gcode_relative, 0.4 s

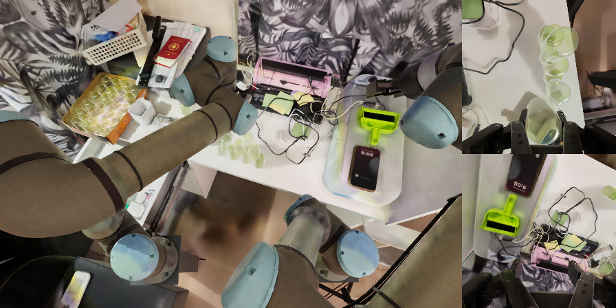R 374 -368 431, 47 -1 -88, -1 100 -2, 67. L 464 52 200, 0 0 -100, -87 50 0, 41. Camera -38 26 937, 44 1 -90, -1 -100 -2

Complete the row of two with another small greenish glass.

T1 G91 G1 X0.0 Y0.0 Z0.0 A0.0 B0.0 C0.0 S66.5
T2 G91 G1 X-38.7 Y-19.2 Z-4.4 A0.2 B-0.1 C6.2 S0.9
